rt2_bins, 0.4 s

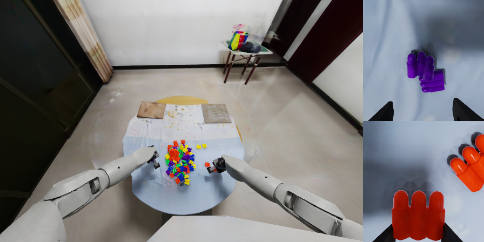R 428 -239 46, 7 0 -100, 92 39 6, 40. L 494 305 96, 14 20 -97, -57 82 9, 52. Base. Camera 160 58 1059, 60 0 -80, 0 -100 0

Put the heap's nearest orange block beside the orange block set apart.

0 129 131 118 129 127 128 156 128 128 128 128 128 128 104 128 128 128
